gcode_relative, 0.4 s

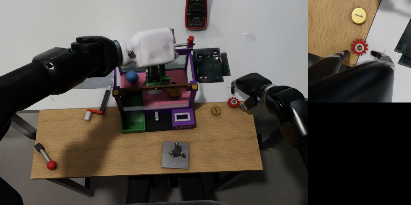R 518 -260 28, -7 16 -98, 93 36 -1, 46, tips -6 80 170, -6 147 178, -16 97 119, -34 98 119, -51 98 109. L 551 -23 255, 56 -16 -81, -3 -98 17, 23, tips -14 94 169, -15 144 176, 1 103 122, 22 107 121, 38 110 118. Camera 149 -7 872, 40 1 -92, -3 -100 -3

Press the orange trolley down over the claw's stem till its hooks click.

T1 G91 G1 X0.0 Y0.0 Z0.0 A0.0 B0.0 C0.0 S51.6
T2 G91 G1 X0.2 Y1.4 Z-10.2 A0.3 B0.0 C0.0 S0.0
